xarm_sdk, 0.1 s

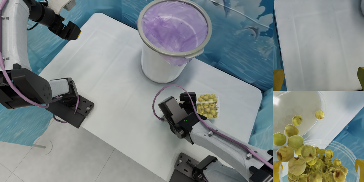R 211 -175 76, 76 -18 -63, 61 52 59, 93. L 198 386 258, 52 -10 -85, -18 -98 1, 94. Camera -99 -69 758, 35 18 -92, 49 -87 1
right.set_servo_cartesian([211.4, -174.7, 76.5, 136.6, 30.4, 105.0])
right.set_gripper_position(838)
left.set_servo_cartesian([197.6, 385.6, 258.2, 179.3, -31.6, -9.8])
left.set_gripper_position(846)

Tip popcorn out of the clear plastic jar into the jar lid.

right.set_servo_cartesian([212.0, -173.5, 78.4, 136.4, 30.8, 104.8])
right.set_gripper_position(738)
left.set_servo_cartesian([197.7, 385.7, 258.4, 179.4, -31.7, -9.8])
left.set_gripper_position(850)
